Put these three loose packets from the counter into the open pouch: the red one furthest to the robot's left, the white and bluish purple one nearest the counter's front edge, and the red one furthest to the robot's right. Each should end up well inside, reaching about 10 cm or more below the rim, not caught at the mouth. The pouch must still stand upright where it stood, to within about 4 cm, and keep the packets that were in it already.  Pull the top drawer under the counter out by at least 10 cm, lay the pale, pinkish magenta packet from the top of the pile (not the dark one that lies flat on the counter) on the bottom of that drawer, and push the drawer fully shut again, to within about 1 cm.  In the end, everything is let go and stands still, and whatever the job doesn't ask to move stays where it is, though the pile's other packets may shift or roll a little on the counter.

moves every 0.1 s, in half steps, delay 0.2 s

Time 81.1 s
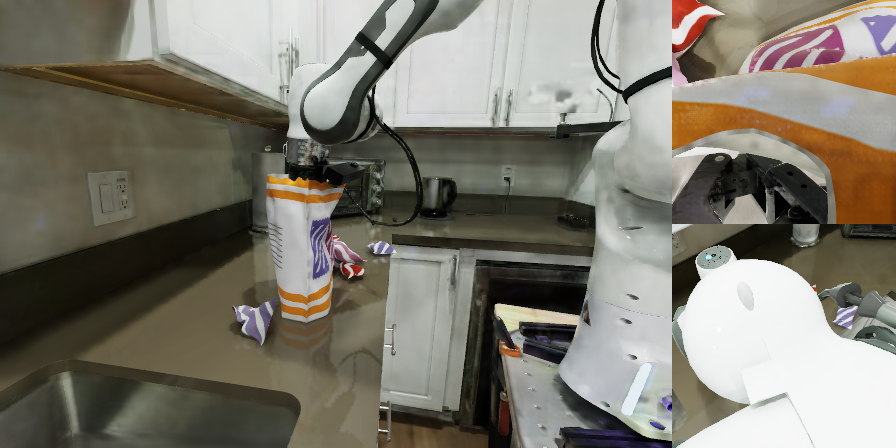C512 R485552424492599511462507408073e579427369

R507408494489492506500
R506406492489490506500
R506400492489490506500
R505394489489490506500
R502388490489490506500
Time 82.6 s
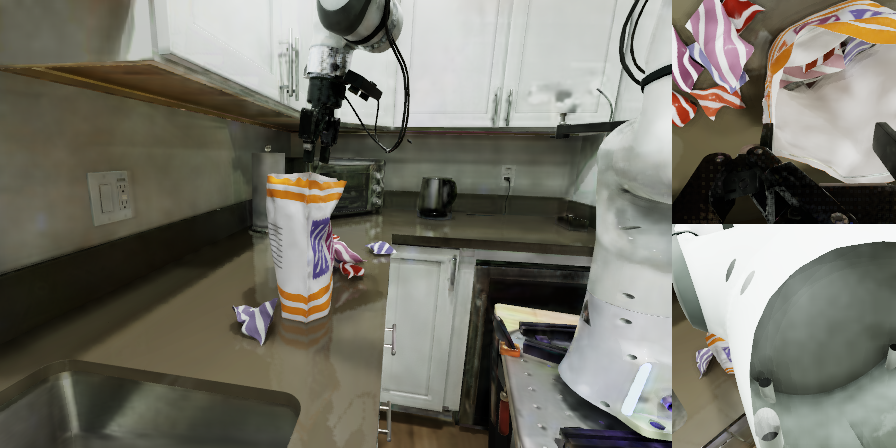C512 R493510435487599503460497409073e597422364

R522494558485514495506
R523498561485516495506
R527498565485518495500
R531506571485520493500
R530514573485522493500
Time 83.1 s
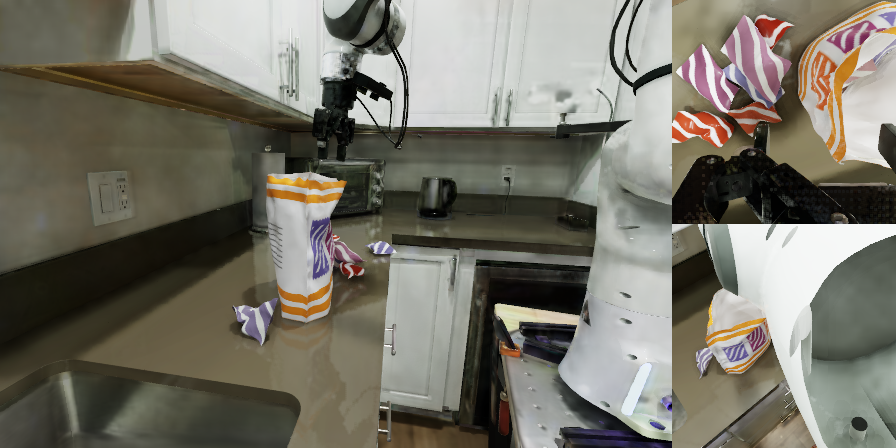C512 R501510448491600500449495414079e594423368

R530520573485524493500
R516514551488518497500
R515520549488518497506
R517524550487520494506
R523530559487522494505
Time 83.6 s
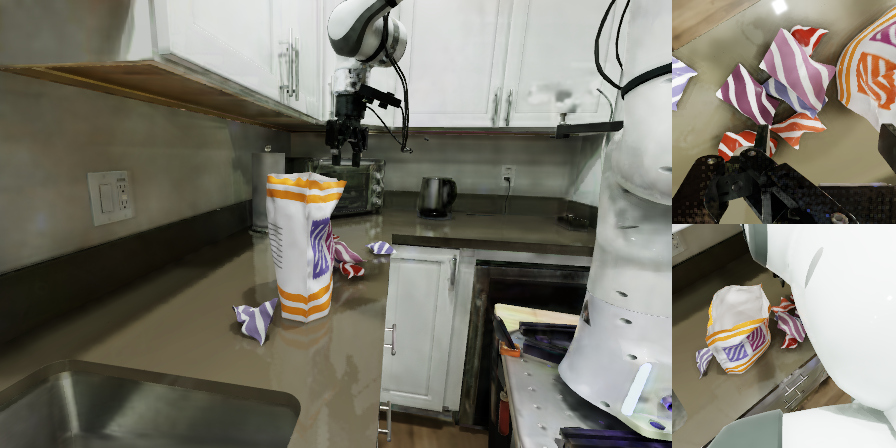C512 R510514462495600497437495422080e588425374

R514522546488518497500
R515528549488518497500
R516532551488520497500
R522538558486522496500
R512528545488518497500
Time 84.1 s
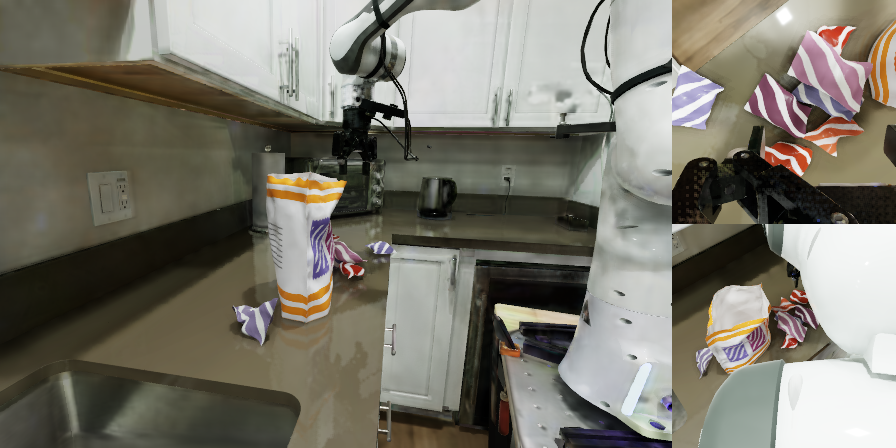C512 R516521472499600494428495431085e583428380

R511534547488518497500
R511540547488520497500
R517548554488522497500
R509536542490516498500
R510540544488516497500
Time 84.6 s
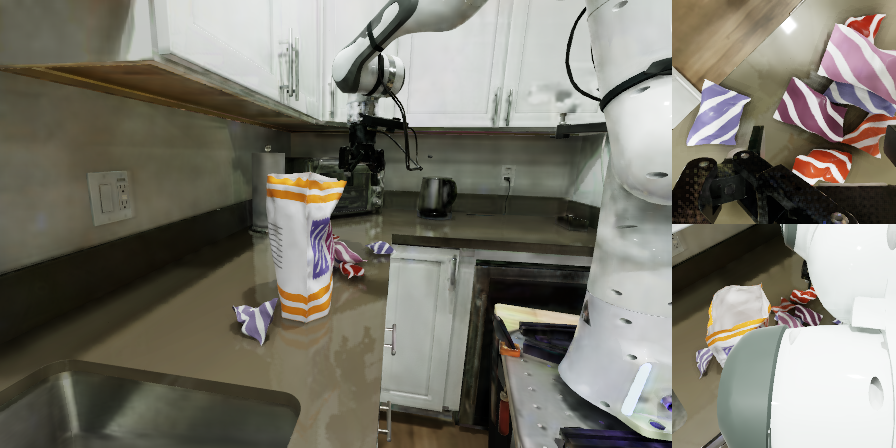C512 R523529481503600491419496441085e578432386

R511542547488518497500
R515550553488522497500
R509538544490516498500
R509542544489516499500
R508546545487518499500
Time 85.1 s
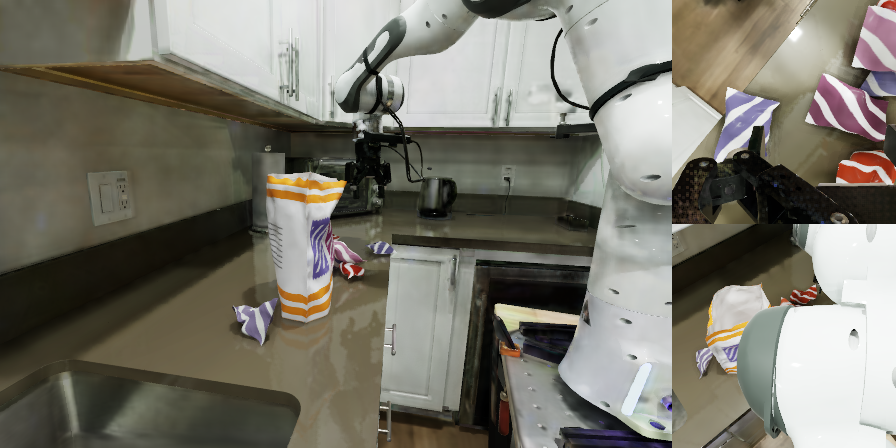C512 R529539490506599487413498451085e573438394

R513554552487522499500
R507542543489516499500
R507548543489516499500
R504546539489516499500
R504546539489516499500
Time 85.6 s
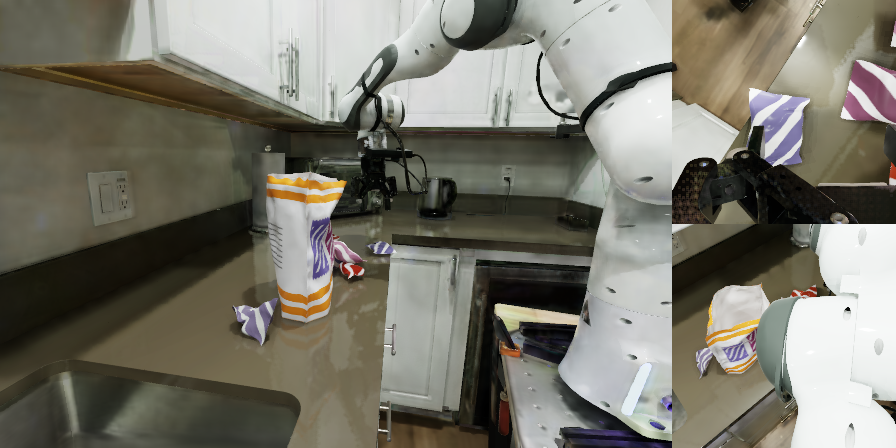C512 R535549498507598483408500461085e570446403

R502542538491514500500
R496530529493510501500
R492522523492508503500
R489516519492508503500
R488512516492508503500
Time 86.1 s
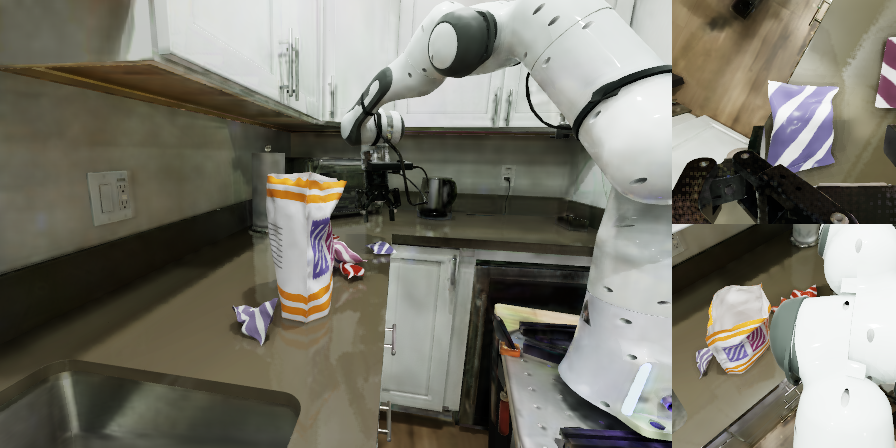C512 R539559504509598480405502469085e568454410

R489512515492506503500
R490512513494506504500
R488510512493506506500
R488510512493506506500
R488508512493504506500
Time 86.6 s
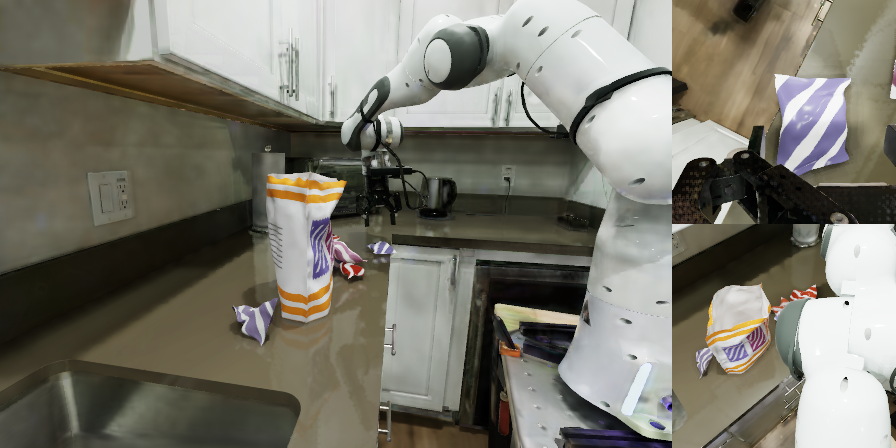C512 R540562507509597478404503472085e567458413

R486504507493504506500
R483500503493502506500
R482498501493502506500
R480496500495502506500
R480494500495502506500
